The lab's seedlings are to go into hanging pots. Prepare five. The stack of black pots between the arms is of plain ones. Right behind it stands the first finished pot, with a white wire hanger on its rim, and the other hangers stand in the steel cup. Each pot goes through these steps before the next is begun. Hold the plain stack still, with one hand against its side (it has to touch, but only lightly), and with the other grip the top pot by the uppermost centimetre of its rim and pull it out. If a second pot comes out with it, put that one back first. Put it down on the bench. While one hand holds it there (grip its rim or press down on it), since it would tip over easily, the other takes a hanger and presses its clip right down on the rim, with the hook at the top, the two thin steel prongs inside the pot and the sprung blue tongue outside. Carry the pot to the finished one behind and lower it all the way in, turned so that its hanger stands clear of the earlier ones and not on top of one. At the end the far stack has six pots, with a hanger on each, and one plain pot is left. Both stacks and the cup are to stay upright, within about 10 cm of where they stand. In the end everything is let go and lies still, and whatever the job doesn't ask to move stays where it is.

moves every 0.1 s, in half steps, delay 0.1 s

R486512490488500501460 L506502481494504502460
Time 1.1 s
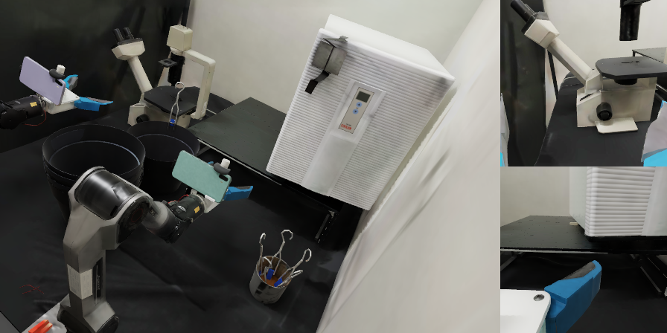C533 R530648453551504586586495449127 L409642521547499588588508453127

R470526482476502500460 L510504463487508502460
R449532473466498500460 L516494440482512503460
R438530468462494498460 L522480425481516504460
R431528466460488499463 L525472415481516504460
R427528464460486502481 L524474414481516504460
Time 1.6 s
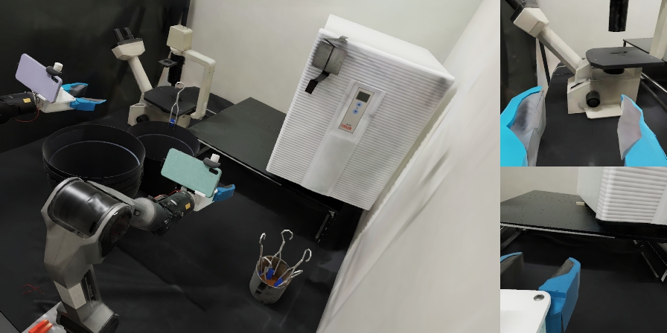C533 R522654449549521585587485453054 L410643512552510585585505448056

R427526464461480504495 L524470414481516501460
R427520466465476506500 L521468416481516501468
R428518468469472508500 L519466417480516500485
R430518467473470510500 L518468416479516498500
R436520465477470512500 L518468416480514500500
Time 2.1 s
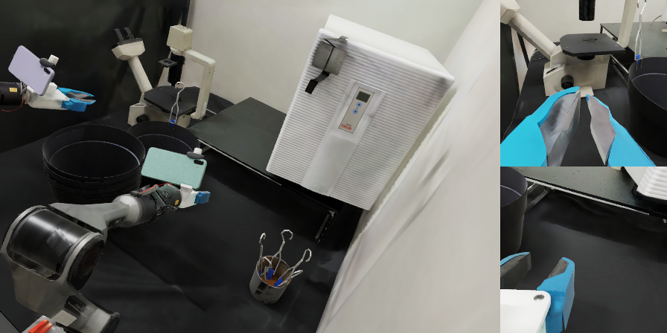C533 R506661441534546582594478473043 L414639495560524577579499439000

R440520464480466514500 L519470413480516500500
R438520468484462516500 L519472413480514500500
R433516472490458517500 L516474412481514501500
R434516473494458519500 L514476413481514501500
R436522472496458518500 L511478413481516501500
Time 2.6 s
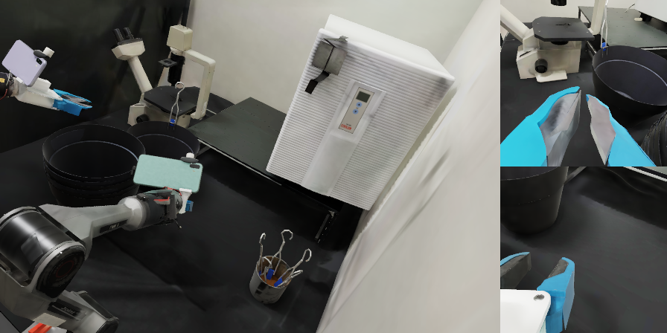C533 R494668433509561579599487499043 L418635478567535566572490432000

R436528472497458520500 L513482412480516502500
R436532469500458520500 L514486409480518502500
R433536465502456523500 L515484418484516502500
R433536465502458523500 L514480431487514499500
R448522476503470518500 L511480453493510497500
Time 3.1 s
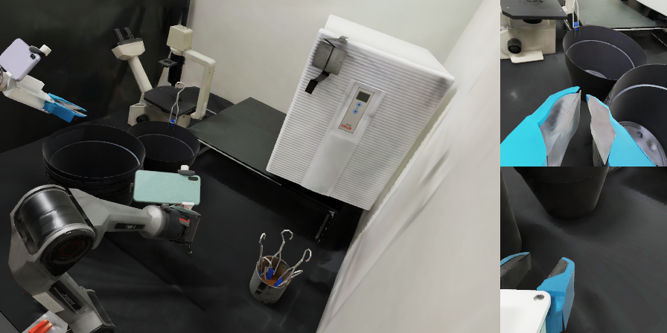C533 R484675426480562576597500526043 L420634462572546553565483426000

R452514481504474517500 L504482475498504497500
R455512485506478518500 L502484486
R455512485506478518500 L503484490
R459506488506482515500 L499482496
R464502491504486512500 L499482496
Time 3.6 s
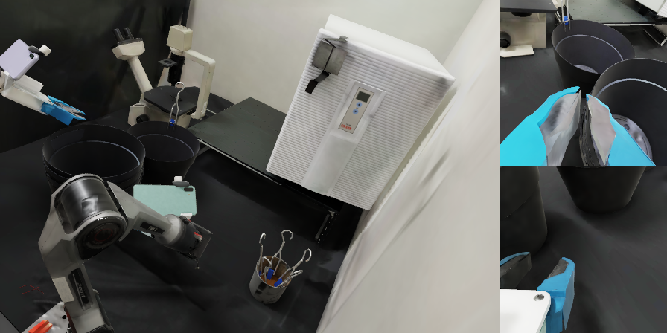C533 R477680422463559572591507541043 L421634458573547550564481425000

R469500495503490510500 L499486496
R472500495501492512500 L499492496
R470502497501492512500
R469500495501492512500
R469500495503492510500
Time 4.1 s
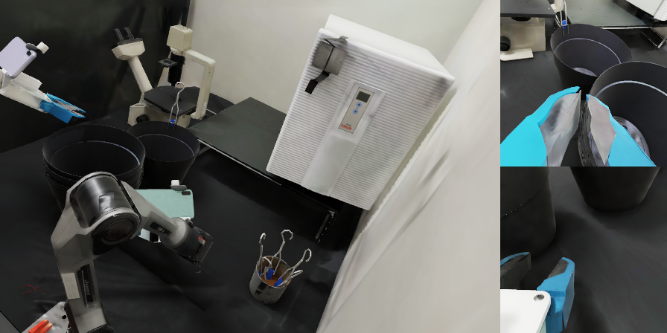C533 R474683421456557569588511547043 L421631457574546550563481425000

R473498497503494510500
R476494497503494510500
R480490500503496508500
R483488500503496508500
R483488500503498508500
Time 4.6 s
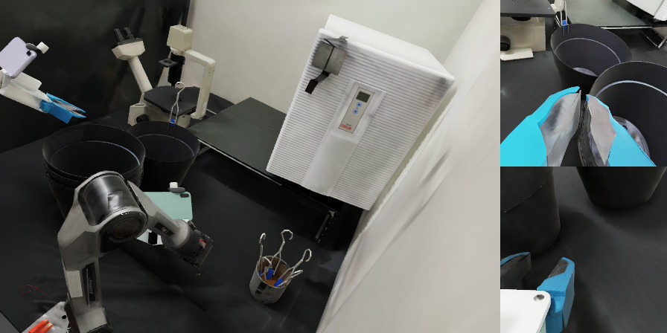C533 R472684420453556568586513549043 L421631457574546550563481425000

R483488500502498506500
R487492499
R493494500
R496496501
hold
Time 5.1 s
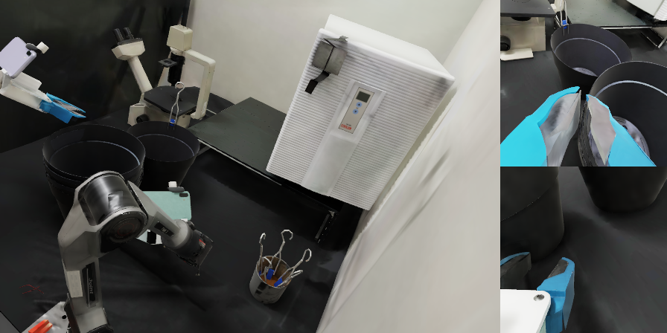C533 R470683420451554568586515550043 L421631457574546550563481425000

hold
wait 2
L501506502
L501510502
L501514502
L501518502
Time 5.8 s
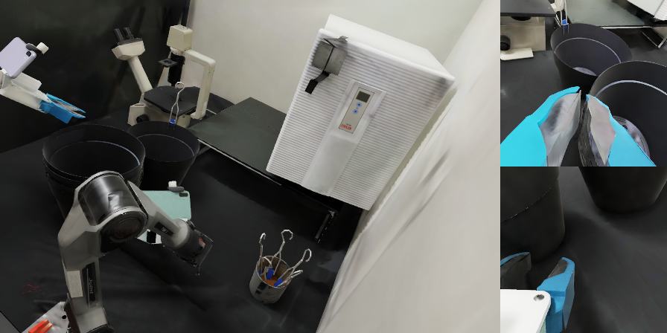C533 R470683420451554568586515549043 L421632457574546550563481425000

L501516502
L502514503
L502512503
L502514503
L500518503
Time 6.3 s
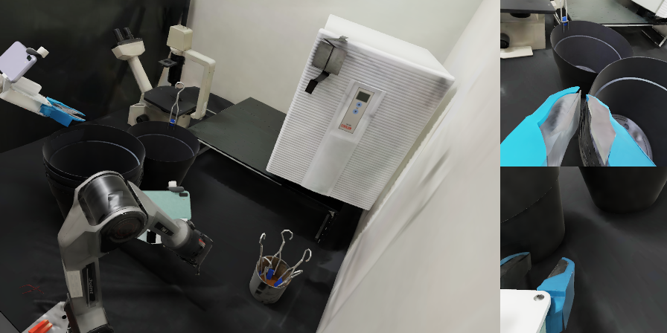C533 R470683420451554568586515549043 L421634457574546550563481425000

L500520503
L500524503
L501528502
L500532500
L500500500500500500500
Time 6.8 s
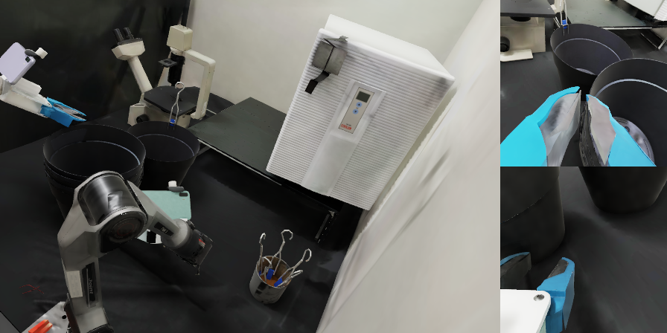C533 R470683420451554568586515549043 L422634458574543551563481424000

hold
hold
L501504502
hold
hold
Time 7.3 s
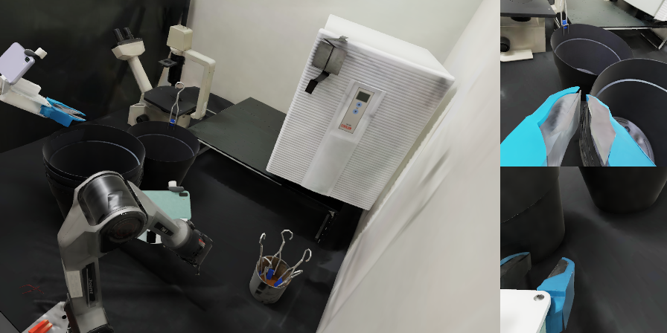C533 R470683420451554568586515550043 L421634457574543551563481424000

R495492503 L501502502497500502534
R491482504 L501498502495500503534
R493484505 L501500502495502503524
R490490507 L501504502497502502505
R489496508 L502508499
R491498509 L502508499
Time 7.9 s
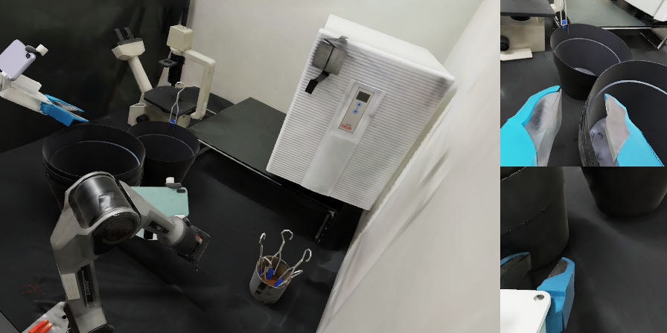C533 R467681421450554568585516550042 L421633457574545550562480424034

R496502508 L506510498
R496504508 L509512496
R497504507 L508516497
R498502504 L504520499
L504522502
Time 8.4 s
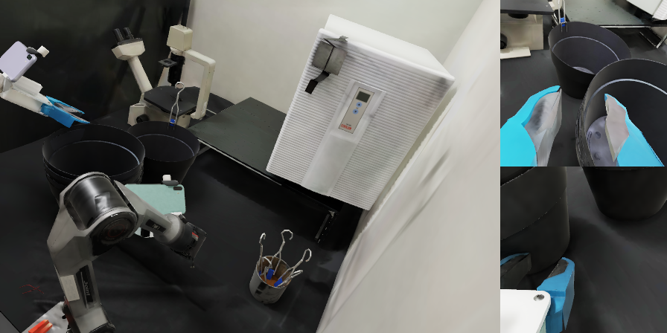C533 R466681422451555568585514550042 L422634457574545549562479425034

L506516501
L503508500
L503504500
L503502500
hold
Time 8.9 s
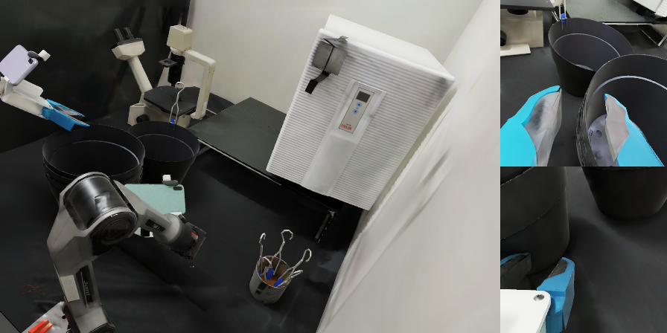C533 R466681422451555568586515550042 L422636457574546549563479425034

hold
hold
hold
hold
hold
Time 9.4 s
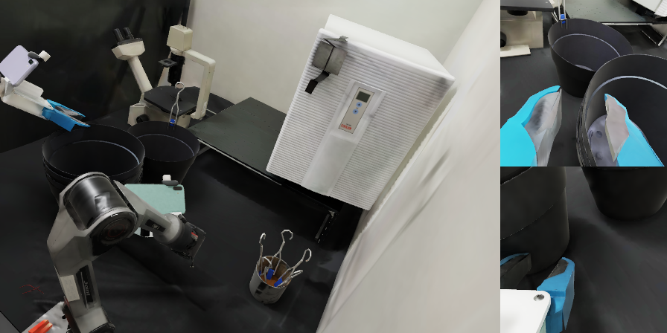C533 R466681422451555568586515549042 L423636457574545549562480424034

hold
L500502500500500500466
L500502500500500500466
L500500500500500500482
hold
R500500500 L500494500
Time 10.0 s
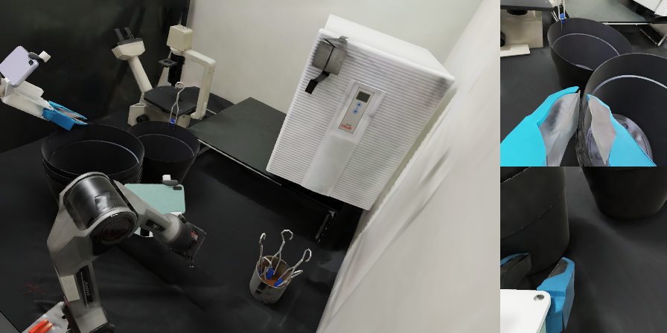C533 R466681422451554568586515549042 L423636457574546549562480424001

R497500500 L502490499
L500472497
R497500502 L502456496
L499430496
R498498501 L498412497
L498430497
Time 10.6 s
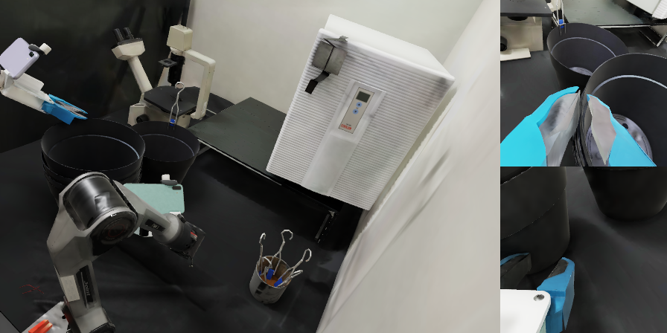C533 R465681422451554568586515550042 L423630456574546549562481424001

R498500501 L497430495500498497500
L497426495500498497500
L495414496
L492406496501500494500
L491410494503500493500
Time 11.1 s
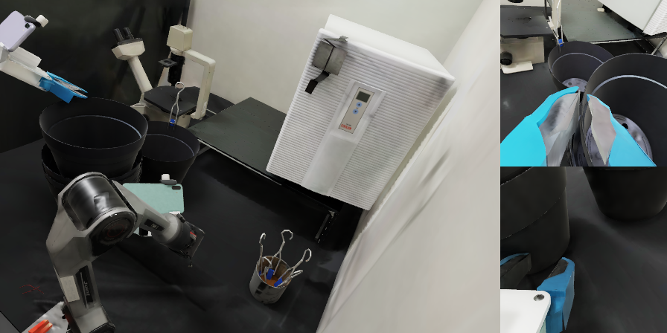C533 R465681423451554568586515549042 L423614456574545550563481424001

L491420491
R498500501 L494438492
L495450493500500497500
L495460493
L495464496
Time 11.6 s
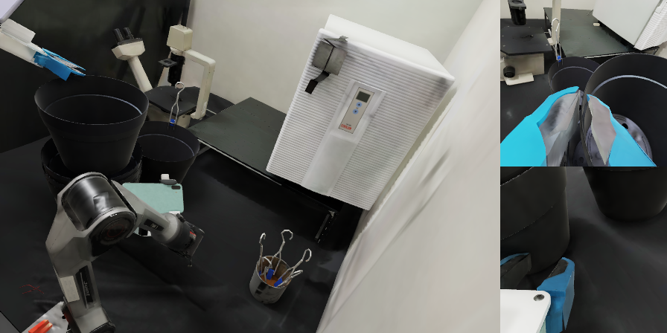C533 R465681423451554568586515549042 L422600455575542551562481424001

L495466496500500497500
L495470496
L497474495
L498474497502500496500
L499474496
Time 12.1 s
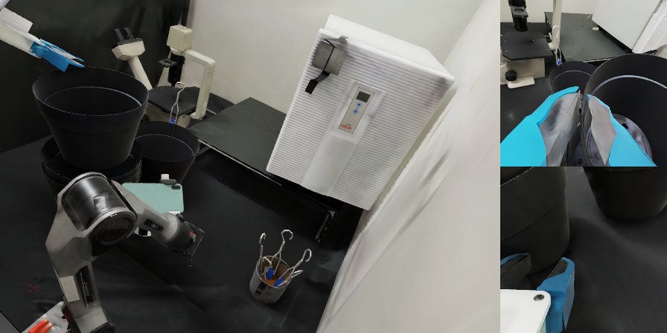C533 R465681423451554568586515549042 L421595455575541551562481424001

L498476497
L496480498
L496486498
L499490498
L499492498
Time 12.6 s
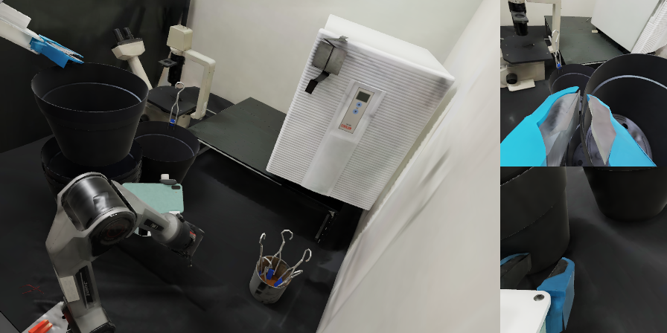C533 R465681423451554568586515549042 L421592455576540551562481424001

L499492498
L499492498
L499494498
L499496498
hold
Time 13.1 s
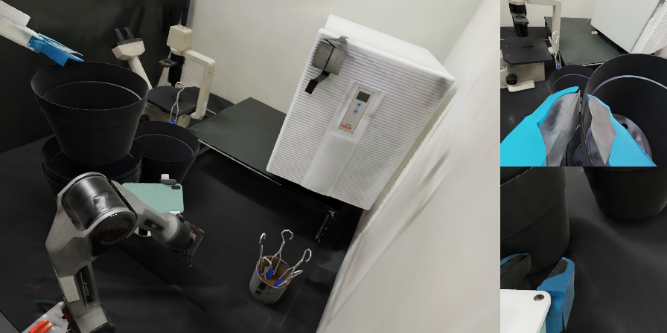C533 R465681423451554568586515549042 L421591455576540552562481424001

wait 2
R513496491502504499500 L518494497495502496500
R526492481500508497500 L535488497493502493500
R549488472501516494500 L557484494490504493500
R569490465501520492500 L573484489490506493500
R578496461500524490500 L582484488493508493500
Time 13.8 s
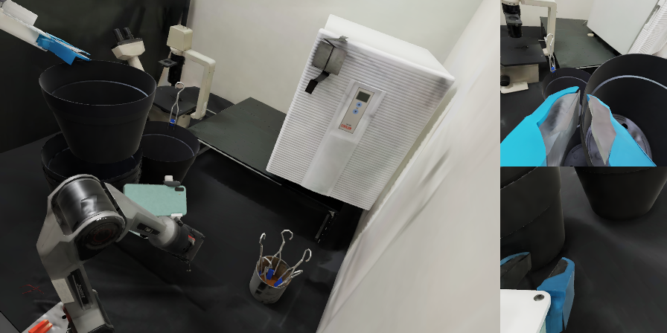C533 R470679421457554572589513544042 L427589454578539549560476424001

R580498460499526488500 L584486487494508495500
R581500459499528488500 L582486488495506493500
R581500459499528488500 L583484485495506493500
R580502457498528487500 L583486485494506492500
R580502457500528486500 L583486485496506491500
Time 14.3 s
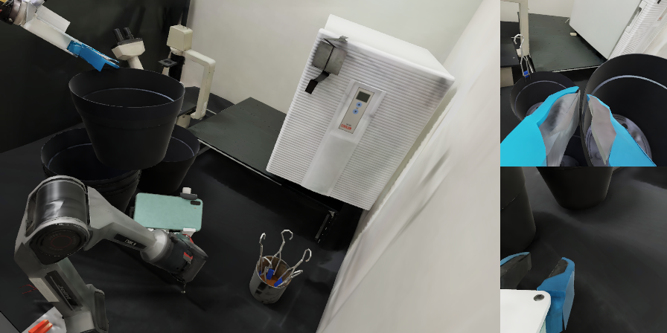C533 R486677414477556580597506524042 L445588451582539542555470422001

R580500457500528486500 L583488485495506489500
R580500457500528486500 L584488484495506489500
R581498455498526487500 L583492485495506489500
R578498454498526487500 L582496483496506491500
R578498451499526488500 L580506485500508493500
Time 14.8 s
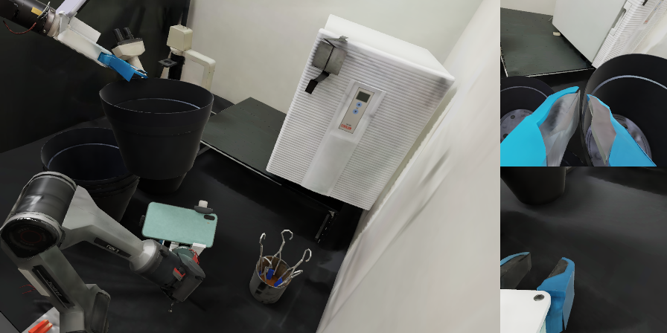C533 R503676407500556583600499501042 L462588448585538537550464421001

R578496451501526487500 L577514484502508496500
R578494451501526487500 L573524485506510501500
R577492452501526487500 L568532485510510503500
R578488451502526489500 L564538486512512506500
R580486450502526489500 L561544486515512507500
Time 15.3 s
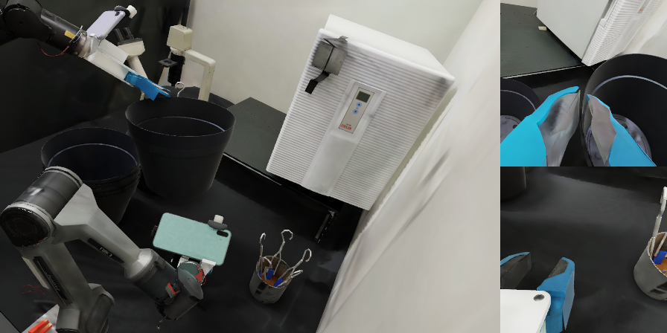C533 R518675398519555581598492482042 L477596445586539533546466418001

R583484448502526489500 L558550488513512508500
R585482447505526489500 L558554488513514508500
R586482445505524489500 L556556489513514508500
R586482445505524489500 L555558488512514506500
R585478447505522489500 L554560483509514506500
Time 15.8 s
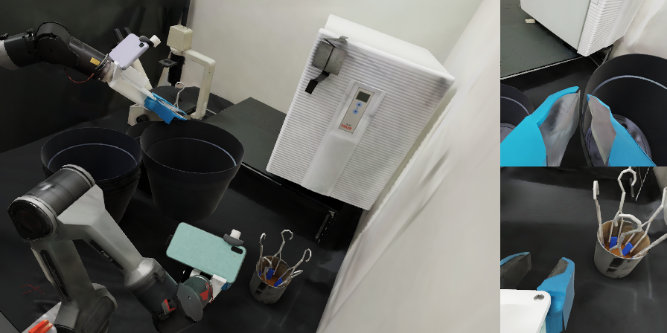C533 R531672390535551578593488466042 L488607443586542529542476413001

R586476448505522489500 L553558482508514504500
R587470453505520489500 L553558482507512503500
R589466459505520489500 L550558481507512503500
R577466470503514488500 L551558478504512502500
R565470478502510489500 L550558477503512500500
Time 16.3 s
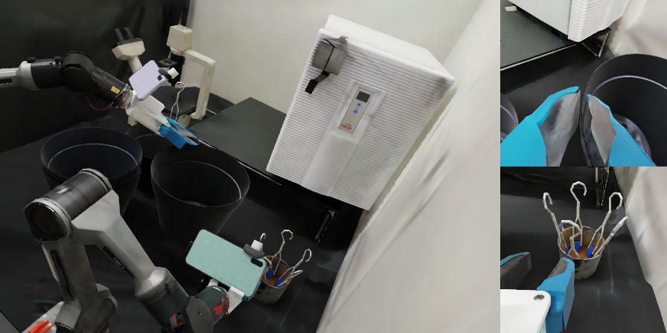C533 R546667383548545575587485453042 L498621441586545525536482409001

R544482483499506491500 L549558475502512499500
R530494486497504495500 L549556475500512497500
R518502487 L546558475500510497500
R515504487 L540558476500510497500
R515506487 L527538483500506497500
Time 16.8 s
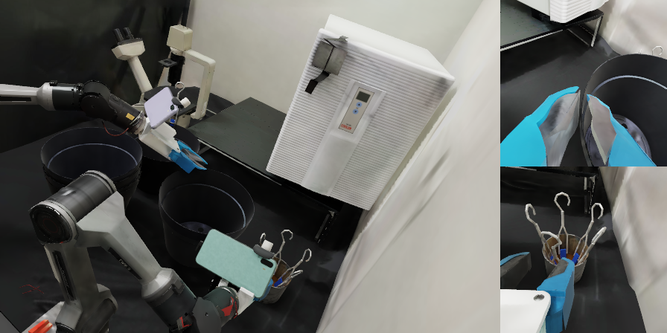C533 R553662381553541574584483449042 L508637437586547518529483406001

R515506487 L519534489
R512504489 L514528492500504497500
R507502493 L513526493
R502502496 L511522495
L503520498
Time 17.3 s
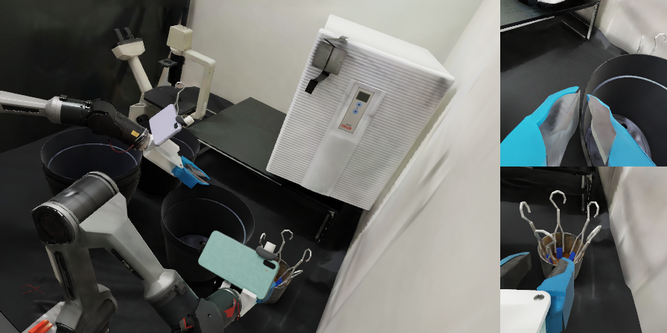C533 R555663380554541573584482449042 L512646435587547516527482405001

L500516500
L499512498
L497504500500500497500
L497500500
L496506501500500500500
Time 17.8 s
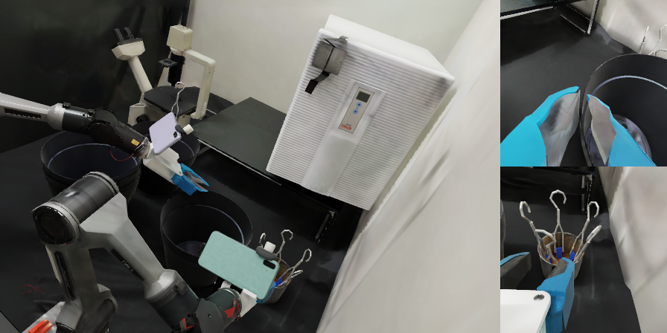C533 R555663380554541573584481449042 L512652434587547515527482405001

L493508500
L493506500
L493504500
L491504501
L493504500
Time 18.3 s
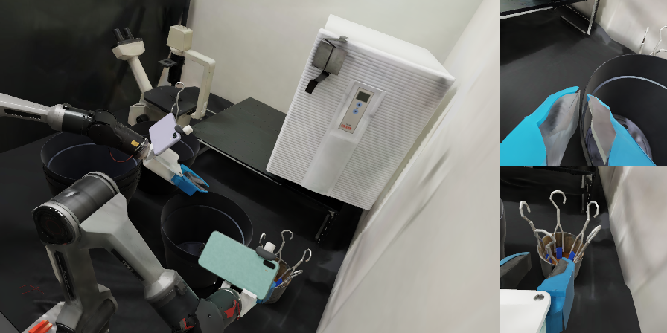C533 R555663380554541573584481449042 L513652434587547515527482405001

L493506500
L493506500
L494504502
L496504501
L496504501
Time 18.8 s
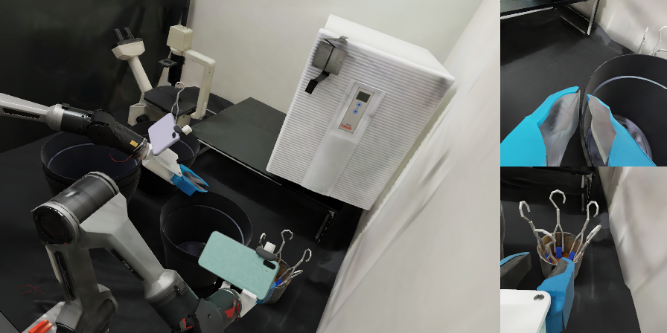C533 R555663380554542573584481449042 L512652434587547515526482405001

L496504501
L497504502
L497504502
L498504501
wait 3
R506504515512496506500
R513510528524492513500
R513504528523492511500
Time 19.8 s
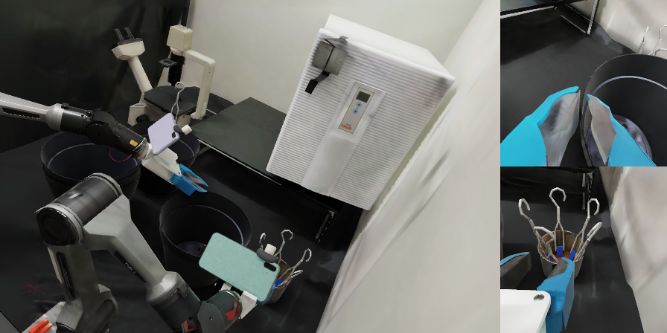C533 R555664380553542574584483449042 L512652434587547515527482405001

R514492530515494504500
R512486531509496499500
R512488531508496497500
R514492527
R515494521
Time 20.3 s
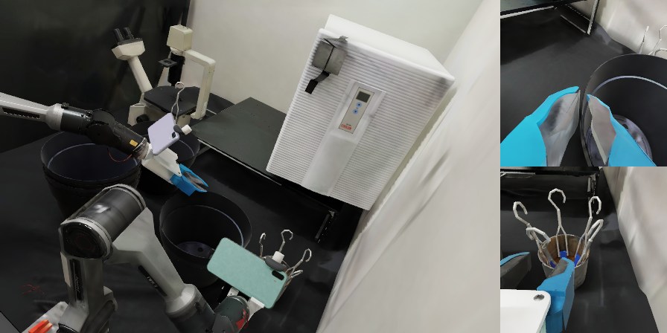C533 R557667384548538579587492450042 L512652434587547515527482405001

R516494518
R516496518
R516496516
R514494512
R510492507
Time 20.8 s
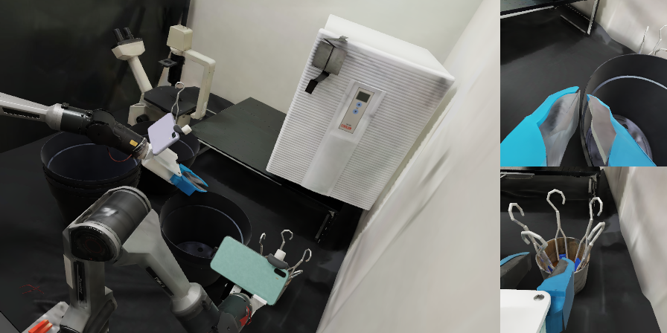C533 R558668387548537579587493451042 L512652434587547515527482405001

R507490507
R506490505
R506490505
R506490505
R505492504
R504494502
hold
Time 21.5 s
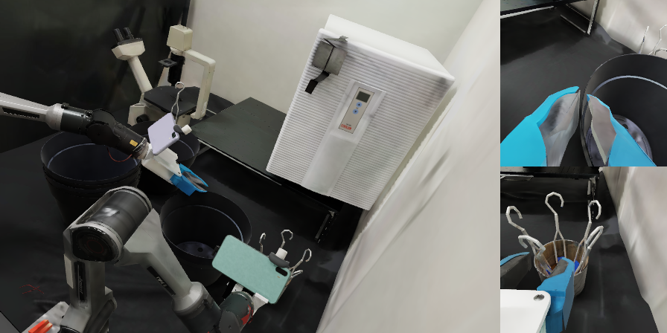C533 R559667388549536579587492451042 L512652434587547515527482405001

hold
hold
hold
R500500500500500500460
R500500500500500500460
R500500500500500500474
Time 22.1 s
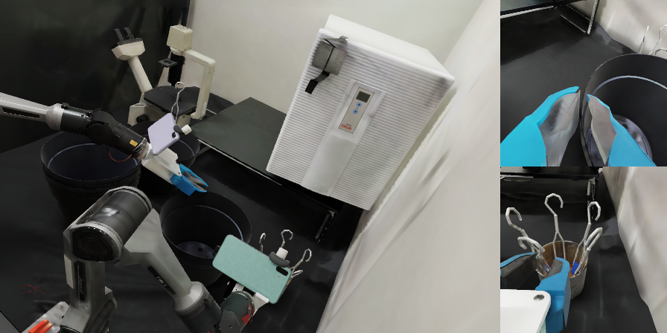C533 R560667388549536579587492451016 L512652434587547515527482405001

R500500500500500500494
hold
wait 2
R498484504
R496468505500500503496
R500448503
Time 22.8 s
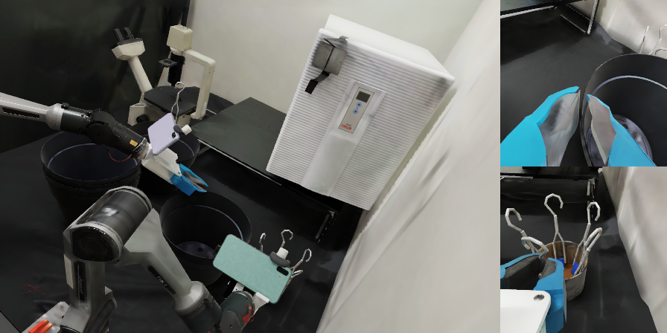C533 R560666388549536579586493450005 L512652434587547515527482405001

R500436500496500501496
R497430500493502500496
R497430500493504500496
R498428501493506500496
R500428500491508501496
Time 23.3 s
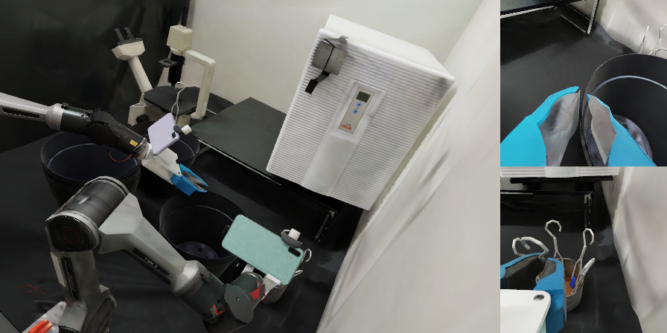C533 R561652389550538578586493449005 L512652434587547515527482405001

R498420501490510503496
R497414502487512502496
R491416504486514505496
R488422504485516506496
R485434503486516508496
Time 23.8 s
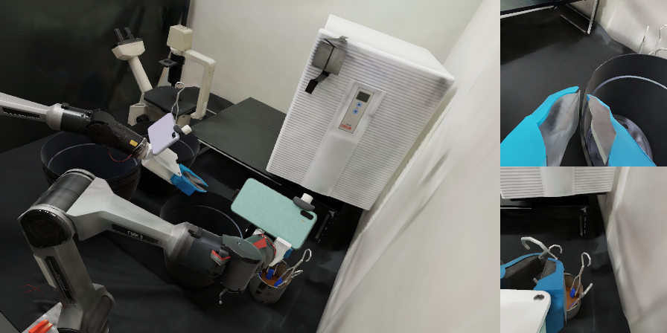C533 R560635391553544572583491445005 L512652434587547515527482405001

R483440504487518509496
R483448504488520511496
R482452506488522511496
R484456509491522511496
R484458512494524512496
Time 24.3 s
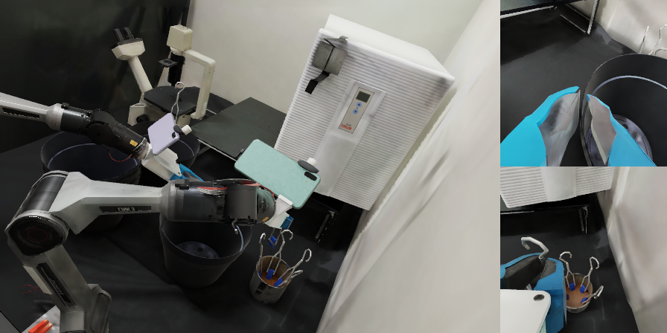C533 R556625395554555564579493440005 L512652434587547515527482405001

R484466519497524512496
R481478526498524514496
R484492529499524516496
R486500532500526517496
R492506533500526517496
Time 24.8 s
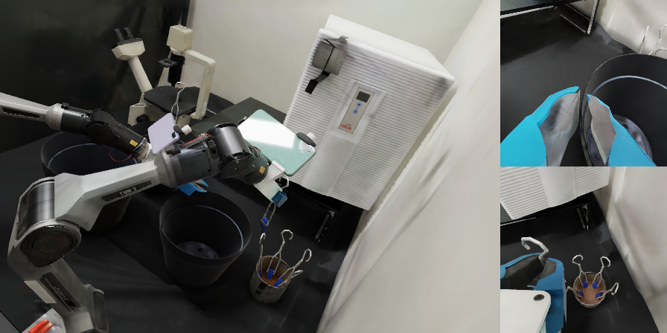C533 R550618403556562555570500428005 L512652434587547515527482405001

R495508531500526514496
R499508523501522512496
R502506516502518506496
R504502512501512502496
R507500510500510500496
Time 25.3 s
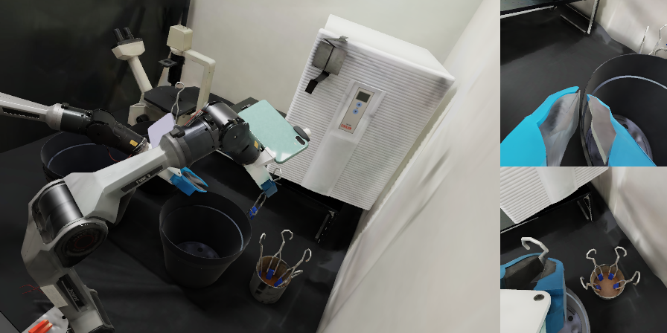C533 R547620411556567548560507420005 L512652434587547515527482405001

R507500510500508500496
R507500510500508500496
R506500508500508500496
R506498508500508500496
R508496501499506498496
